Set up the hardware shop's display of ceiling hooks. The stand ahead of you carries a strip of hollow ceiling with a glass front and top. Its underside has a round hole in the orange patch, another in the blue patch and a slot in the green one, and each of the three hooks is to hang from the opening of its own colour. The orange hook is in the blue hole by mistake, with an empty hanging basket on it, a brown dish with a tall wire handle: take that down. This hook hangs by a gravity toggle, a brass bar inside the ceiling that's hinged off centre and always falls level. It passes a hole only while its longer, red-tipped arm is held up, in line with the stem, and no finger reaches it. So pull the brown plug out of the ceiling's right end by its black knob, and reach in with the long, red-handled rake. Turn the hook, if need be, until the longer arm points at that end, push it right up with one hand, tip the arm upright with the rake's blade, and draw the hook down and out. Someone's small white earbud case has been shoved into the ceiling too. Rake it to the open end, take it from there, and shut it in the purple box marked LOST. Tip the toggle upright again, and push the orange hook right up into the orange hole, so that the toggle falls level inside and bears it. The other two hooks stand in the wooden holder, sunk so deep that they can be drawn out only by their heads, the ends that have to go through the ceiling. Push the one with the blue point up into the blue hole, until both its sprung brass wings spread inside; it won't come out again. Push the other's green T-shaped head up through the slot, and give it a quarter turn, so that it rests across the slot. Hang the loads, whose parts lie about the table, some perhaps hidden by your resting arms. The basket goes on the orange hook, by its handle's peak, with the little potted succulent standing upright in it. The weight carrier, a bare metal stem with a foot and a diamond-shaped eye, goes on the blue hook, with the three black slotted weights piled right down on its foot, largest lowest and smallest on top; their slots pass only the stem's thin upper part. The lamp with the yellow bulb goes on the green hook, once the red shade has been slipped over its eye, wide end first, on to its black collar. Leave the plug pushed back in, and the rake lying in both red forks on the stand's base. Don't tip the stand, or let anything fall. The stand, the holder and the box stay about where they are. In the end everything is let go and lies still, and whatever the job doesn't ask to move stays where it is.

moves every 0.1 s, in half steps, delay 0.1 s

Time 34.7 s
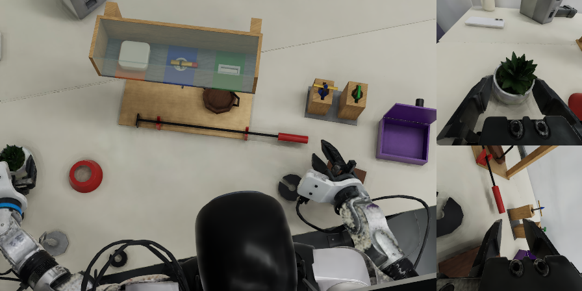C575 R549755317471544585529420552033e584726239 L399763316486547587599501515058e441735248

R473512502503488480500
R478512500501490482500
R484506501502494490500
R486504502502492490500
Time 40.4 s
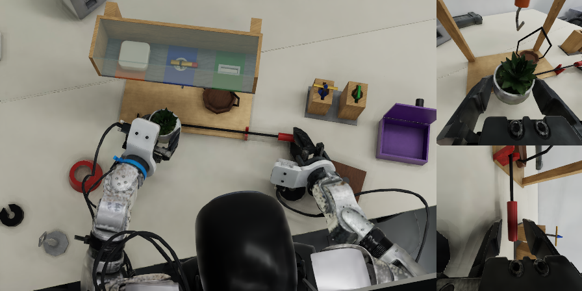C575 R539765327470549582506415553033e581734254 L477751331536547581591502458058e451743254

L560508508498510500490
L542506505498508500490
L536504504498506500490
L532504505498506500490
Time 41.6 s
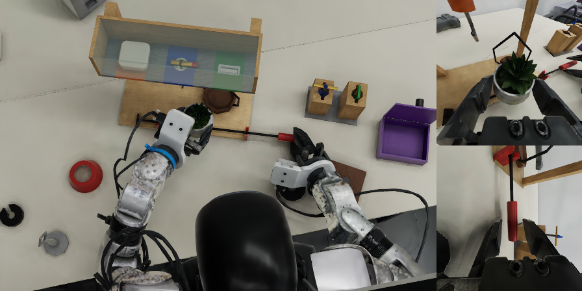C575 R539765327470549582506415553033e581734254 L492752334544547576586502449058e456744261

L510498502
L510498502
L510498502
L510498502
L510498502
L510498502
L510498500
L506498499
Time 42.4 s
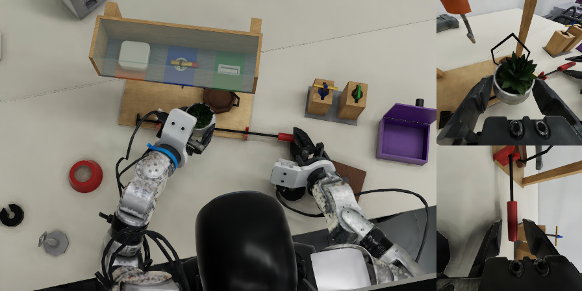C575 R539765327470549582506415553033e581734254 L493751334545547576586502448058e457744261

hold
hold
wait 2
R500498500500500500466 L510504516
R500500500500500500466 L515508533
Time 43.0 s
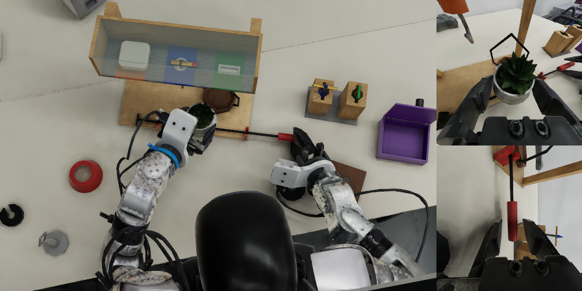C575 R539765327470549582506415553026e581734254 L494751334545547576586501448058e458745262

R500498500500500500480 L518518539
R500498500500500500485 L517524535
R500498500500500500485 L517526531
R500498500500500500485 L519524531
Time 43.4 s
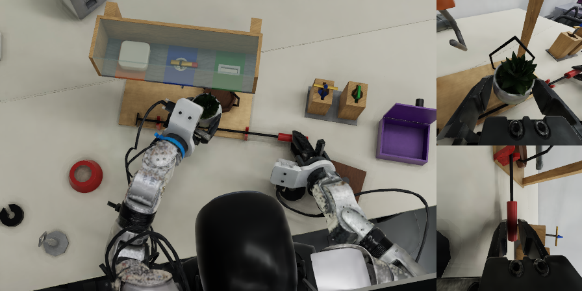C575 R539765327470549582506415553015e581734254 L496754341545547576586501449058e460744266

L520522529
L520518529
L518512529
L518506527
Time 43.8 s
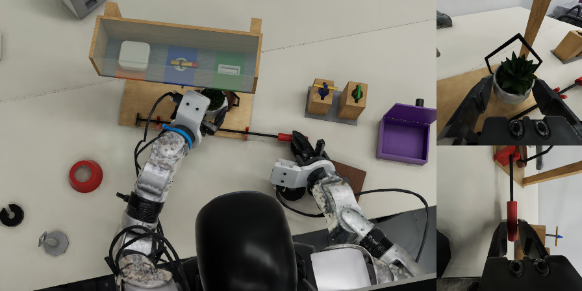C575 R539765327470549582506416553015e581734254 L499757346544547576586501449058e463743270

L513504518
L512504514
L510502514
L512502514
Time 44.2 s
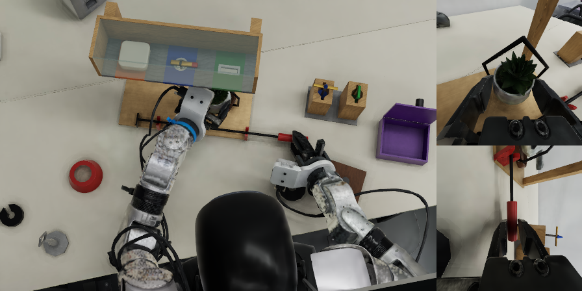C575 R539765327470549582506416553015e581734254 L501759349544547576586501449058e465742272

L511500510
L509504508
L509506506
L507508505
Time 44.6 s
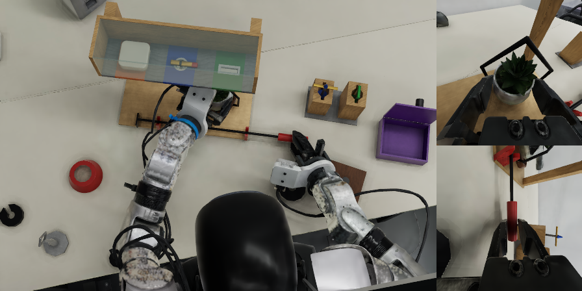C575 R539765327470549582506416553015e581734254 L502760351544548576586501450058e466742273

L508504503
L506500503
L506498501
L506498501
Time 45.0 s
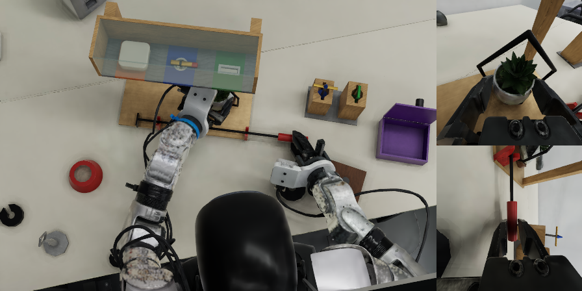C575 R539765327470549582506416553015e581734254 L502761351544547576586501449058e467742274

L506496501
L506498501
L506496499
L506496499
L506496501
L506496501
L504498501
L504498501
L506496501
L504498501500502500514
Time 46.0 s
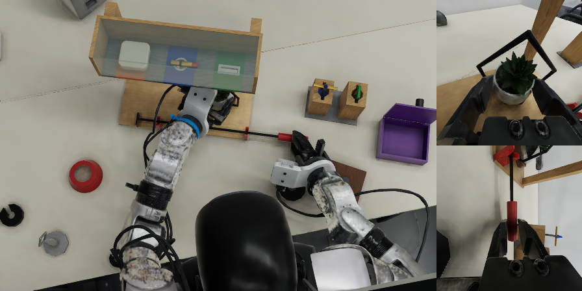C575 R539765327470549582506416553015e581734254 L502761351544547576586501449058e467742274

L504498501500502500508
L504496501502502500506
L504498501
L504498501
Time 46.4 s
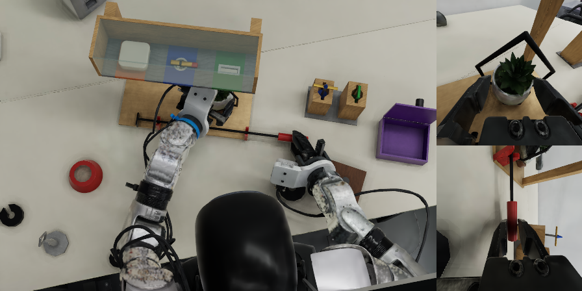C575 R539765327470549582506416553015e581734254 L502760351544547576586501449066e467742274

hold
L504500499
L504500499
hold
L491488478
L478476460
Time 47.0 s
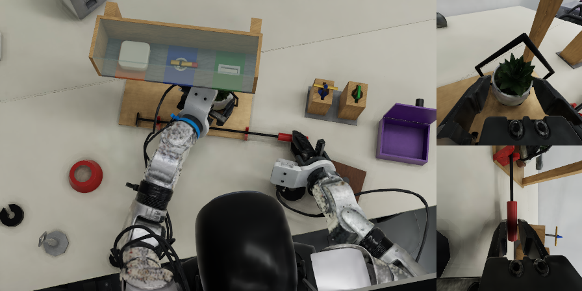C575 R539765327470549582506416553015e581734254 L502760351545547576586502449066e466742273

L468460446502496498500
L466448448507492495500
R500478500 L468442462518484491500
R500454500 L469440479526478488500
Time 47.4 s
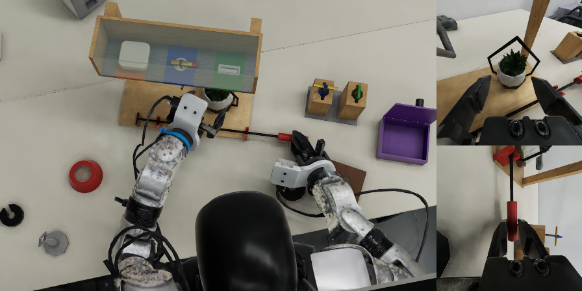C575 R539765327470549582506415553015e581734254 L497754343542544579587504452066e462745266

R511440498 L471442489530474487500
R521440497498500500490 L470440495532474489500
R547450499500500498490 L470446497530474491500
R565460500502500498490 L472452496528476492500
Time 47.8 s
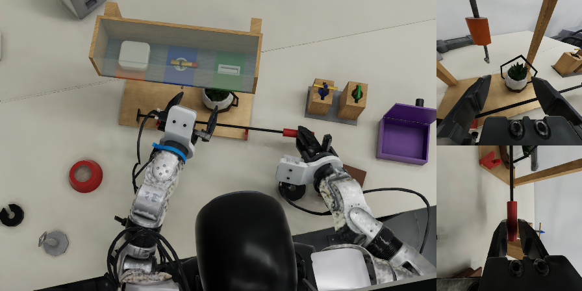C575 R542756327470549582505415553015e584730253 L492745340532528590594504465066e463748259

R569468501502498498490 L477462494523480494500
R572466507506498499490 L479466495521482493500
R578464508507500497490 L479466495519482493500
R580466509507500497490 L479468495519482493500
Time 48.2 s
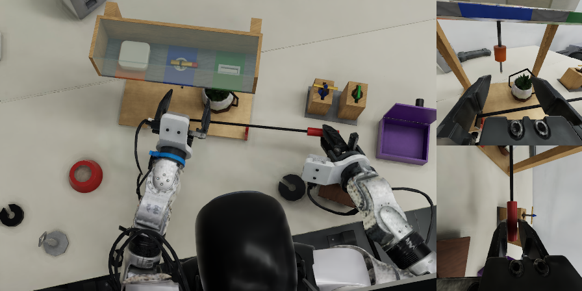C575 R554751326470550581502415553015e589721248 L488738340522513597597504477066e466749255

R582460509 L483472493517484495500
R584458509 L485476494515486494500
R584458509502502498490 L489478494513488496500
R582454509 L495488495509492497500
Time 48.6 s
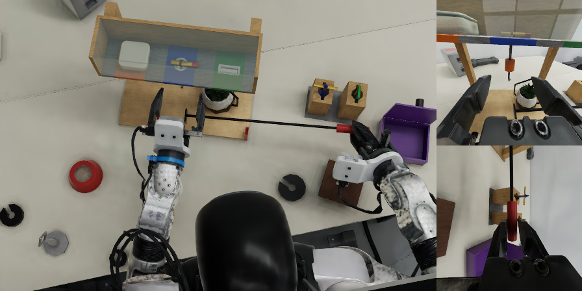C575 R567746326470549582500414552015e590714245 L484733339512502599599502487066e468750253

R582452509e504484501 L499498496
R582450507e503488505 L503506496
R582446507500504502490 L503508496
R580442509 L505510497
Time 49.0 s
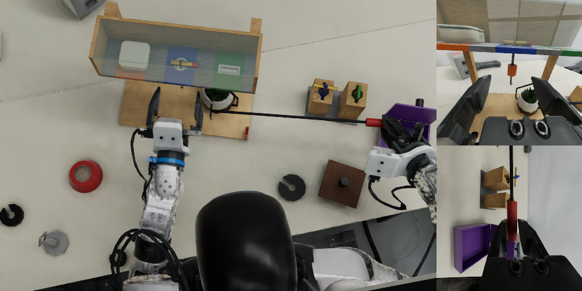C575 R579739327470550581499415552015e591711245 L484731339510498600600502490066e468750253

R578440508498506502490 L505510497
R578438508497506504490 L505510497
R575434510499506504490 L503510496
R575434510501506506490 L503508496
